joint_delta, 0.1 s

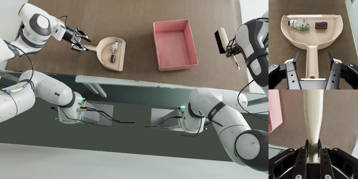R joints -3 -53 -16 -156 -14 104 -19, 266 -520 190, 0 0 -100, 19 -98 0, 21. L joints -25 -39 25 -166 -33 125 111, 308 286 108, -2 -66 -75, -100 3 0, 59. Camera -163 -24 926, 25 1 -97, 8 -100 1

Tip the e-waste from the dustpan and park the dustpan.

R500500500500500500500479 L499497498499495504500501
